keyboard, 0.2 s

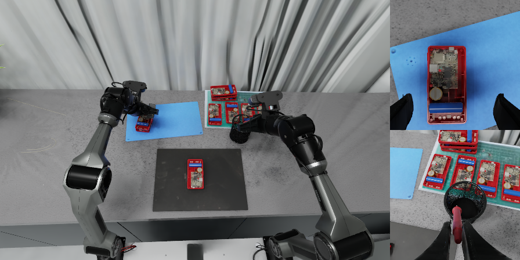R 209 592 439, -17 72 67, 97 1 23, 9. L -198 710 566, 12 85 52, 98 -3 -19, 80. Camera 821, 2 83 56, 100 -2 0

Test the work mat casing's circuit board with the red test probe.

R> d4 f21 w13 k2 e1 l1 x9 L> x1
